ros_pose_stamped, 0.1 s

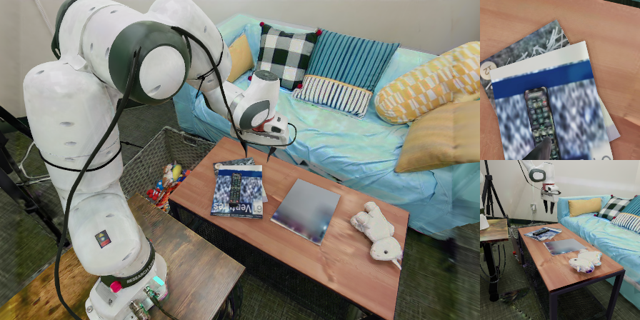R 518 -73 670, 0 0 -100, 26 -97 0, 80. Camera -65 -383 1369, 57 37 -73, 56 -83 1
pose: {position: {x: 0.5180, y: -0.0730, z: 0.6699}, orientation: {x: 0.991, y: 0.132, z: 0.002, w: 0.002}}
gripper: {position: 0.0798}

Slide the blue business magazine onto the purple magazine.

finished: true
